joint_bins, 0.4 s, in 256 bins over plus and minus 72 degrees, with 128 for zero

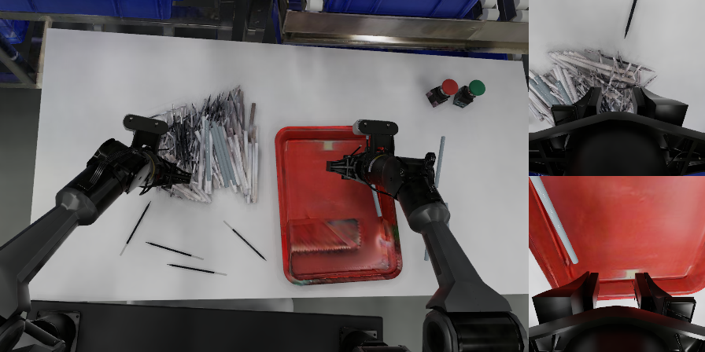R joints 4 102 -62 4 38 -3, 378 -261 84, 31 6 -95, -8 100 4, 39. L joints -29 100 -63 2 47 -21, 322 146 80, 20 -7 -98, 11 99 -5, 40. Camera 149 23 863, 23 -12 -97, 7 -99 14

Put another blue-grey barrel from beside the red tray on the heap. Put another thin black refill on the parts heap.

97 135 120 138 130 96 119 127 117 146 127 123 143 120
